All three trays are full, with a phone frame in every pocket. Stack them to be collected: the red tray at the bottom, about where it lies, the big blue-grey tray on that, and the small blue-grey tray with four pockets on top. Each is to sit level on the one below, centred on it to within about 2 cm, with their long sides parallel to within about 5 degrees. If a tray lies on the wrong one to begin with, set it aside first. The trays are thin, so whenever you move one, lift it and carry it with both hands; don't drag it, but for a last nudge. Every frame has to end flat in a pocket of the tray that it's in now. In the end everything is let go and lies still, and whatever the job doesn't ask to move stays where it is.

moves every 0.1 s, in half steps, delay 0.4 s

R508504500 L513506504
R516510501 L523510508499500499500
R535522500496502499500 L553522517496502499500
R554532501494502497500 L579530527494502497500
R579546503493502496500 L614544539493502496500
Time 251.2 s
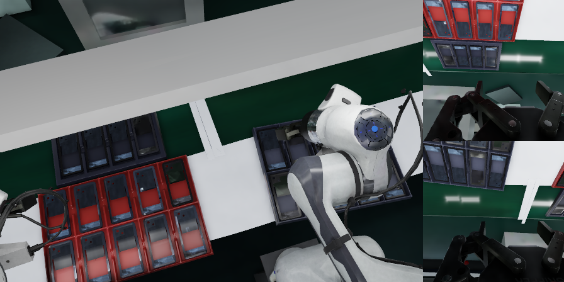C569 R557713346489590543405503469088e587664200 L383709295486588545405500469089e440665157

R596554506491500495500 L637552547491502495500
R606560507489500495500 L650560554490502496500
R611564508489502495500 L656564556489504495500
R611564511489502495500 L657566558489504495500
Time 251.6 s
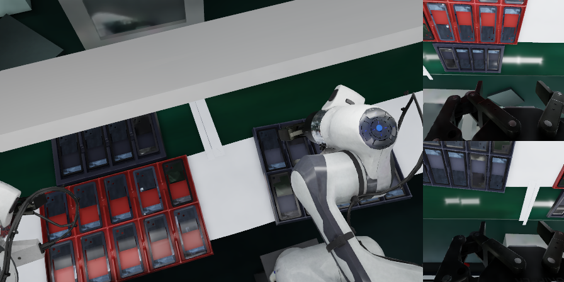C569 R561716346488591541404501471088e586663201 L390712297486590542405499470089e440664157

R611566511490502493500 L657568558487504493500
R612566512490500493500 L657566558487504493500
R612564512488500492500 L659562559486504492500
R612562512488502492493 L662560562486504492493
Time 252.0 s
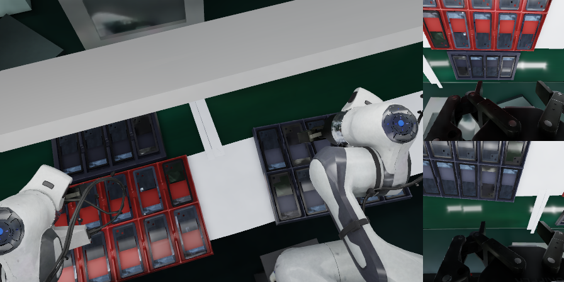C569 R575724346489593535404499472088e585661203 L411721304487592537404498471089e437660161

R616558514488502492493 L665560564484502491493
R618556515488502492486 L667562564484502491486
R621558515488500492492 L669564563484502491492
R622558513487500490485 L669564563483502489485
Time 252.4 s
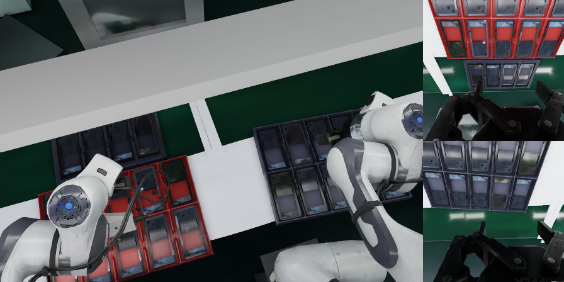C569 R590735346490595530404499474088e583655209 L433732310488594532404497473089e435651172

R622560513487500490492 L665564564484502491492
R622560513486500489485 L658562569486502492485
R622560513484500491492 L655562572486502495492
R621560515484500491485 L656564573484502493485
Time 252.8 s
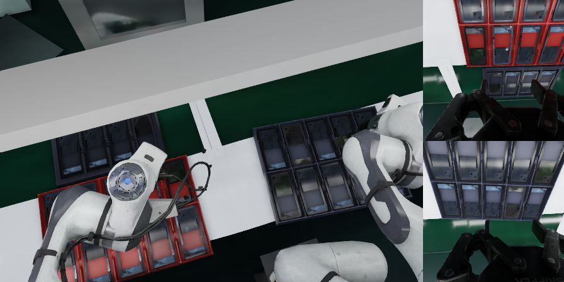C569 R604744347492597525403498476074e584649219 L457741317490596526403497475075e436643191

R617560519486500492492 L659564573484502493491
R612560521487500493485 L662568573483502492485
R610562524487500496492 L662570570483502492491
R610566524487500496486 L662576567481502493486
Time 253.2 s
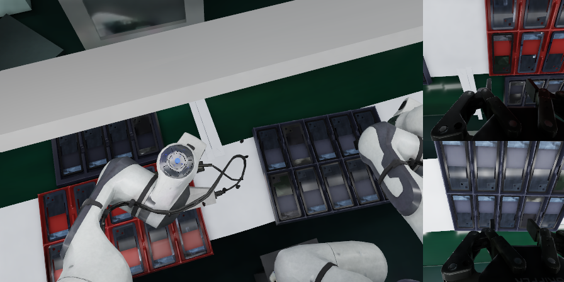C569 R621753347494598519403498478059e585643233 L480751324493598520403497477060e437639214

R611568525486500495493 L662578565481502493492
R612572524486500492493 L657584563483502498494
R617576522484500491500 L653586565484500499500
R615584521484500488500 L645590565487500502500
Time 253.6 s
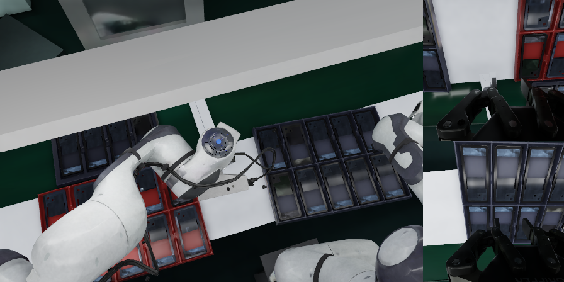C569 R636763347496599512402498479044e587640250 L503761332496599514402499479045e435644244

R614592516483500486500 L641592564489500500500
R597596511484498491500 L616590557493500502500
R579596509487498493500 L595588551494500503500
R555580508494498497500 L561570541
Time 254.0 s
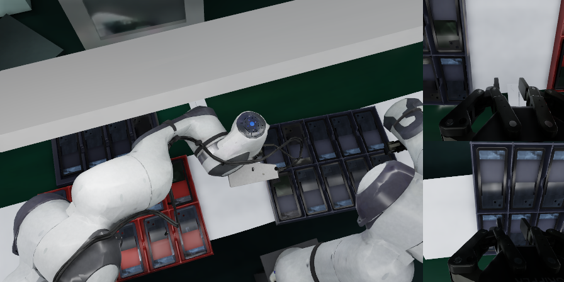C569 R650773349495599508402496481037e584641275 L526773339500600505402501481038e441659268

R539560512 L535554533
R522532515 L515526525
R513510515 L503504520
R509498517 L498490517
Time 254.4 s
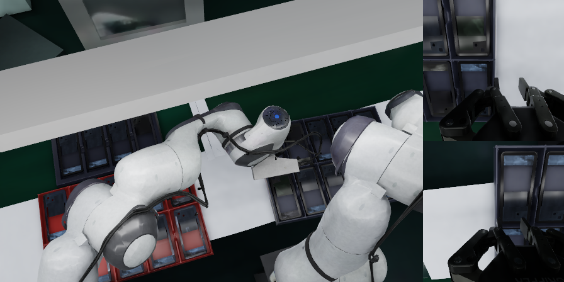C569 R662787349499600500402499482037e582650300 L543788344501600499402501482038e452677279

R508494515506498500500 L498486514504502504500
R506494514506500500500 L498488511504502504500
R505496510 L499490507
R503498506 L499494501
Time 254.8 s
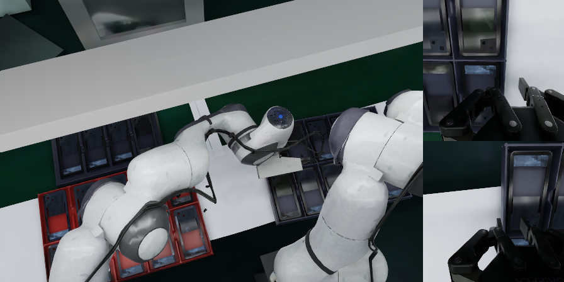C569 R665793349500600497402499482037e584655307 L547794346502600498402501481038e456685282

hold
hold
hold
hold
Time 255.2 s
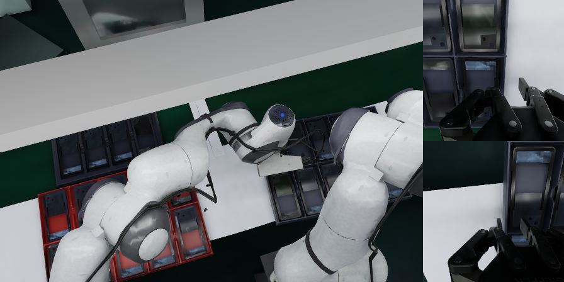C569 R666793350500600499402500482037e584656307 L547793348501600499402500481038e457685282

R501510499 L500510500
R504522498 L504520498
R506532497 L506530497
R508538494 L508538497
R510540493 L513542498
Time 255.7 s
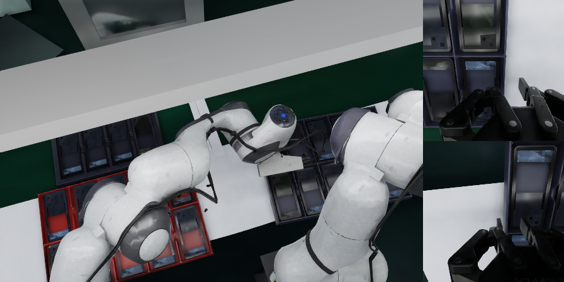C569 R666793351500600500402500482037e584656307 L547793348500600500402500482038e457685281

R508538494 L513542501
R508534497 L514538505
R507530498 L514532505
R508526500 L516528507
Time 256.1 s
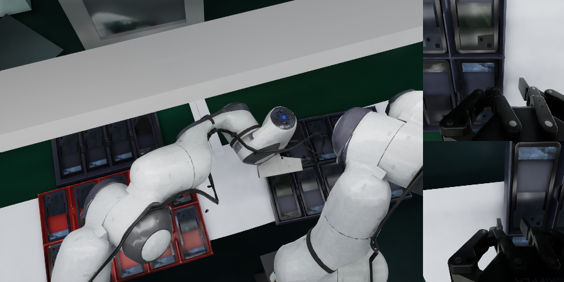C569 R666796351499600501402500482037e586657308 L546795347498600500402498482038e458686281

R507524498 L516524507
R507520498 L516522507
R507518498 L514522505
R507516498 L514520505
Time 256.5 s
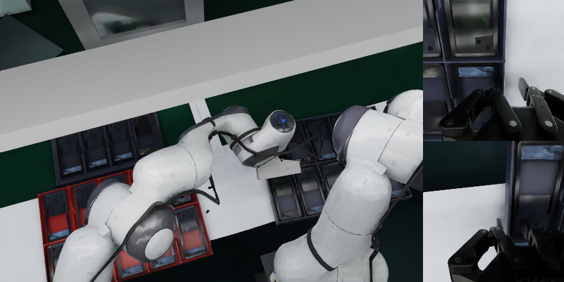C569 R666800350500600501402500482037e587659310 L546800347498600499402498483038e459688282

R506516500 L514520505
R507514498 L514516505
R506512497 L514516505
R506510497 L514516505
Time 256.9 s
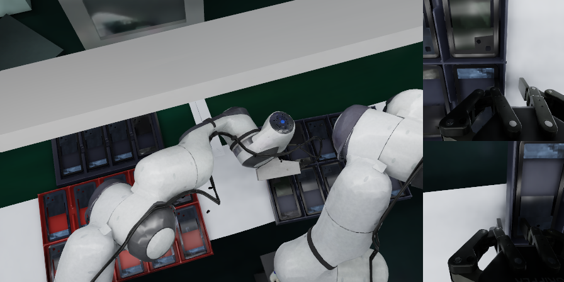C569 R666802350500600501402500482037e587660311 L546802347498600499402498483038e459689282

R506510497 L514516505
R506510497 L511516505
R506510497 L509516503
R506510497 L506514500
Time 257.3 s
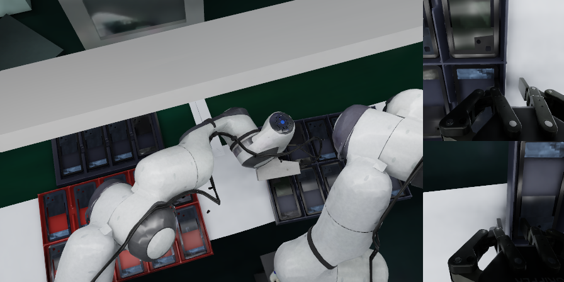C569 R667802350500600501402500482037e588660312 L546802347498600499402498482038e459689282

R504510496 L504514498
R503500497 L501502499
R503488497 L501488499
R501490496 L501490499
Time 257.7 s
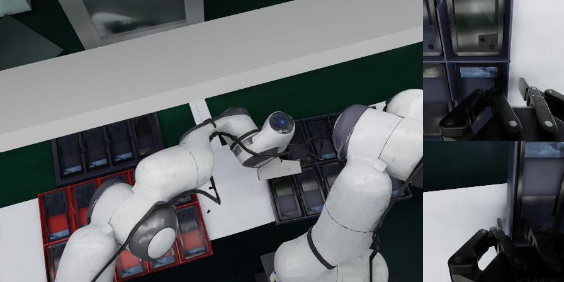C569 R667803351500600501402500482037e588661312 L547802348500600500402500482038e459690283

R501490496 L500490497
R501492496497500500491 L501492496497500500491
R501492496497500500491 L501492496497500500491
R501494496497500500480 L501494496497500500480
R498498493497500500488 L498498496497500500488
R498498493497500500472 L498498496497500500471
R496498493497500500482 L498498496497500500481
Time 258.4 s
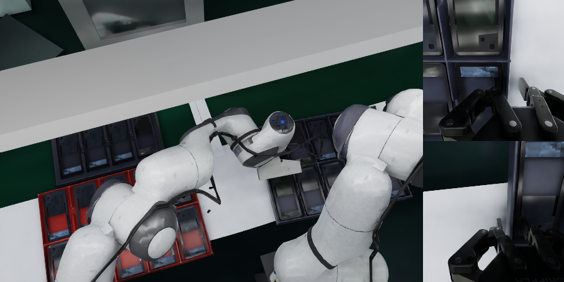C569 R667802351500600501402500482033e588661312 L548802348500600500402500482034e459690283

R497498494497498500483 L498498496497500500482
R498498493497500500492 L494498495497500500492
R498498493497500500492 L494498495499500501492
R498498493497500500492 L494498495499500501492
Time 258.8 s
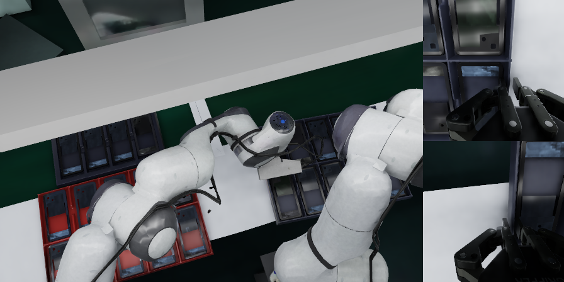C569 R668802351500600501402500482012e588661312 L548802348500600501402500482013e460690282

R498498493 L494498495
R498498493 L494498495
R498498493 L494498495
R498498493 L494498495
R497498494 L494498495
R498498496 L496498496
L496498496
L497498497
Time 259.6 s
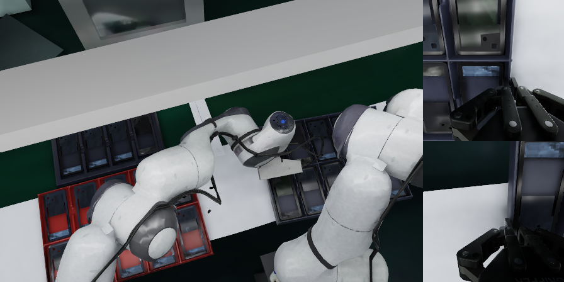C569 R667802351500600500402500481008e588661312 L548802348500600501402500482008e460690282

L497498497
L497498497
L497498497
L497498497
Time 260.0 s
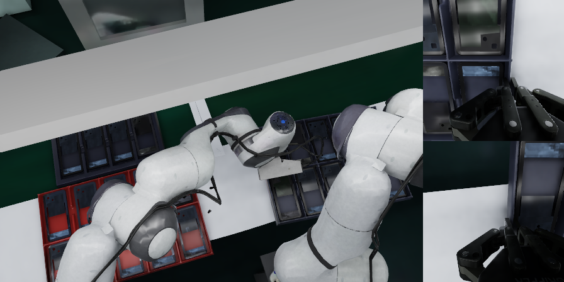C569 R667802350500600499402500481008e587661312 L548802348500600500402500482008e460690282

L497498497
L497498497
L497498497
L497498497
L497498497
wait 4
L497498503
R500488503 L497488503
R499478501 L500476503
R490454505 L490454505
R482432508 L482432510
R448420517 L448422517
R416418525506498500491 L416420522
R379432529507498501491 L379436523
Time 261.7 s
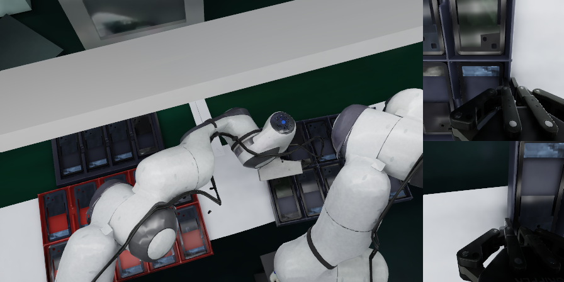C569 R667802349500600498402500482008e587660311 L548801347499600499402499481008e459688282

R355450531507498501491 L356454521501500499492
R345466527507496501491 L348472516
R346476523508496500491 L347486510
R351482519508496500491 L352492506
